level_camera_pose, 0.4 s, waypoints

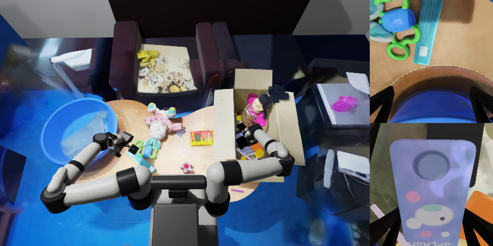R 354 1202 467, -5 100 6, 93 2 37, 68. L -349 1069 398, 0 100 1, -48 1 -88, 89. Camera 1271, -1 89 46, 100 1 0
R589801367495600506593502537068 L413767349500600501452501412089

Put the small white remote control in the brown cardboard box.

R589801366495600506593502537087
